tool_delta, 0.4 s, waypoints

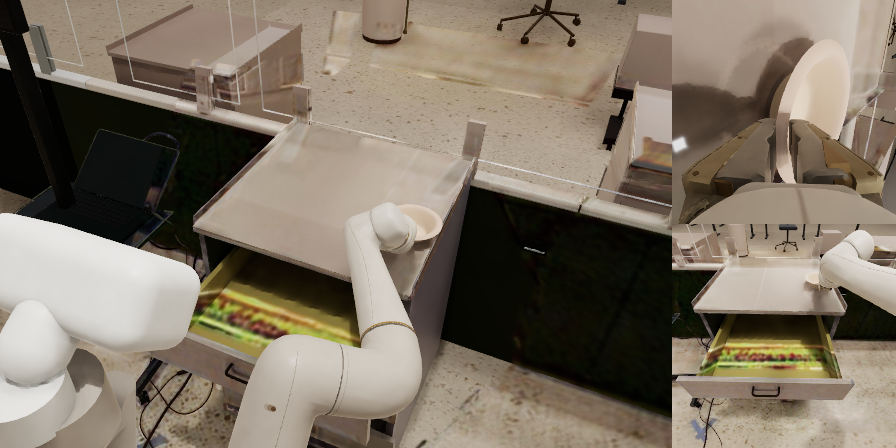R 179 875 1065, 32 63 71, 26 -78 57, 5. Camera 1678, 1 62 78, 100 -2 0

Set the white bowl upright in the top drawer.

R500509482499500500497
